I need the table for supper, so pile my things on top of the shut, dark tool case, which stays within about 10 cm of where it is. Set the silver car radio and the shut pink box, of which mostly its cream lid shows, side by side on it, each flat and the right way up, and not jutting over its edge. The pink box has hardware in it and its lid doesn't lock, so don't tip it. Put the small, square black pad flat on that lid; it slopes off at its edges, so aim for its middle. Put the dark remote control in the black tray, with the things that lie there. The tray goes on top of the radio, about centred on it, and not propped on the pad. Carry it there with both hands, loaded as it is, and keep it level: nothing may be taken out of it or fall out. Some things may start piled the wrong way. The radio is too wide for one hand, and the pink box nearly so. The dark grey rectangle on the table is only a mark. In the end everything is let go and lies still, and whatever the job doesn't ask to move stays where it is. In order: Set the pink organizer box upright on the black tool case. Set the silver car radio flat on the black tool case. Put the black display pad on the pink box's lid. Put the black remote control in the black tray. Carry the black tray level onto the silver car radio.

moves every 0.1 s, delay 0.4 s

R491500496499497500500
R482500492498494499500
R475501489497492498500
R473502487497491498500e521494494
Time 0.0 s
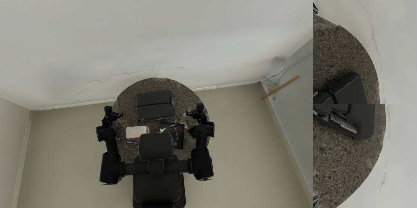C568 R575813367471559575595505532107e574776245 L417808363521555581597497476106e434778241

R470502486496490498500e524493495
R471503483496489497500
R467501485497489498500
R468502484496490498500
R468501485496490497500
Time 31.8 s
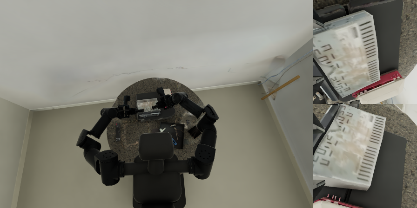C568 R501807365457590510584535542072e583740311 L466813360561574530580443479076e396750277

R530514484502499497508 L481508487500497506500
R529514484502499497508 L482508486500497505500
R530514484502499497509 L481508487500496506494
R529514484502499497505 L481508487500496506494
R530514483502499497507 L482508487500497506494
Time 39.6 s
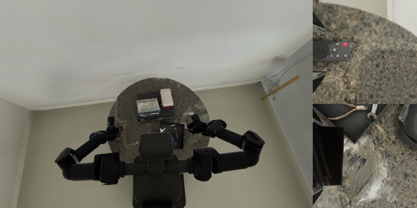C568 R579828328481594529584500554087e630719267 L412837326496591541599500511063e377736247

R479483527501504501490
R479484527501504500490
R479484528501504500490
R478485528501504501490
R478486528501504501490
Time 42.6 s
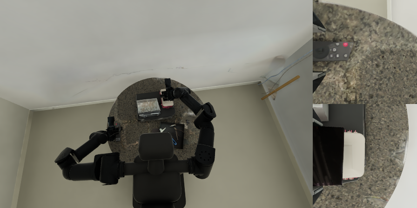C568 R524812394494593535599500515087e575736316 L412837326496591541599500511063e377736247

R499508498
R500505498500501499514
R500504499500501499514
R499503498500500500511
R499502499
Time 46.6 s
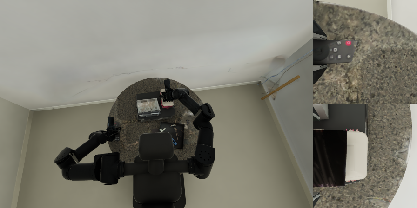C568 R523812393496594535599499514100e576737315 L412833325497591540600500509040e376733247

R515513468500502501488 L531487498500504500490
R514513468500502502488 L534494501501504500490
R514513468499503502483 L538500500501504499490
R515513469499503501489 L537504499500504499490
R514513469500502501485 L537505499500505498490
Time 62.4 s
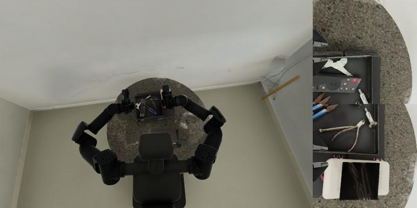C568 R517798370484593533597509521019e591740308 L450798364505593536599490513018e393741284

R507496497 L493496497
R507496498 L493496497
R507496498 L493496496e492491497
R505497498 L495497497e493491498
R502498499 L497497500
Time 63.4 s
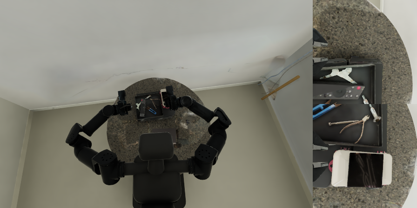C568 R523795367484593533597509521019e597738305 L444795360505593536599490513018e388737280

hold
hold
hold
hold
hold
hold
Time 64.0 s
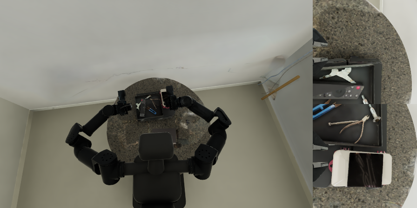C568 R523794368484593533597509520019e597738305 L444795360505593536599490513018e388736280

hold
hold
hold
hold
hold
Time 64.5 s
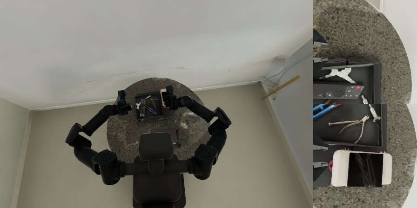C568 R523794368484593533597509520019e597738305 L444795360505593536599490513018e388736280

hold
hold
hold
hold
hold
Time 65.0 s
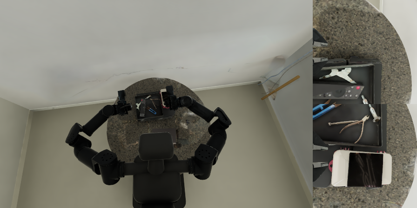C568 R523794368484593533597509520019e597738305 L444795360505593536599490513018e388736280

done
